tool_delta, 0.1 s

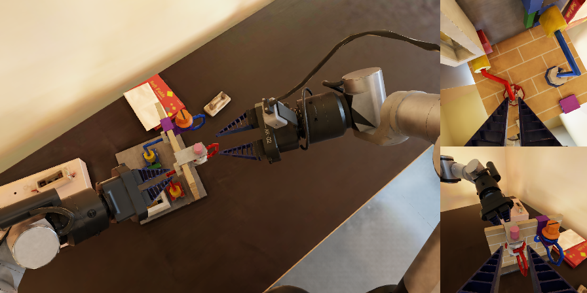R 3 609 236, -96 22 -16, -17 1 99, 37. L -118 690 191, 71 46 53, -38 -39 84, 16. Camera 810, 0 94 35, 100 0 0

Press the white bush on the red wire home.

R500500500500500500501 L499500509500500500499
